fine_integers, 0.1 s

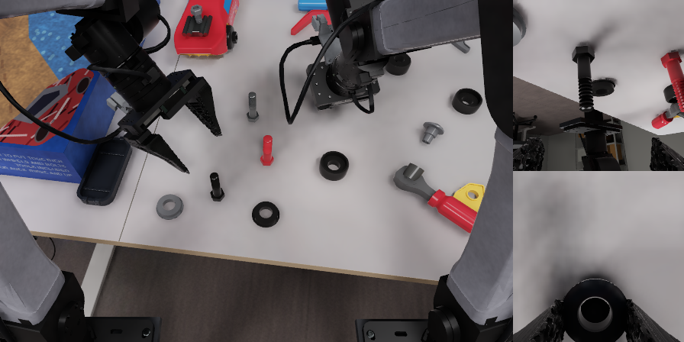R 408 -120 16, 41 11 -90, 26 -97 0, 39. L 241 83 99, -31 -54 -78, 79 -61 11, 68. Camera -84 -3 555, 53 1 -85, 1 -100 -1
40783,-11957,1600,-29886,-3931,-6716,3934,24116,8286,9936,24005,11209,-7675,6775

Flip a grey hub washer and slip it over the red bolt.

40515,-11658,3522,-29601,-3630,-6672,0,25275,7514,10091,24451,8813,-5214,6858
